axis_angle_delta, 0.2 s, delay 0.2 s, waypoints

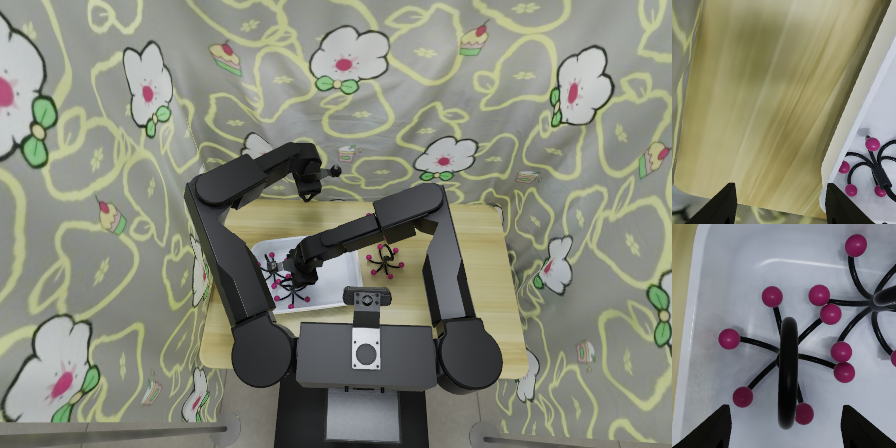R 252 193 143, -12 36 -92, 96 30 -1, 54. L 512 179 201, -8 14 -99, -94 -35 3, 44. Camera -122 45 1209, 46 3 -89, 4 -100 -1

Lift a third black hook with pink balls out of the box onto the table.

right position: -0.4 1.0 -1.1; rotation: 0.25 -0.21 -0.95 1.7; gripper: 5.4
left position: 0.0 0.0 0.0; rotation: -0.97 -0.23 0.08 0.3; gripper: 4.5
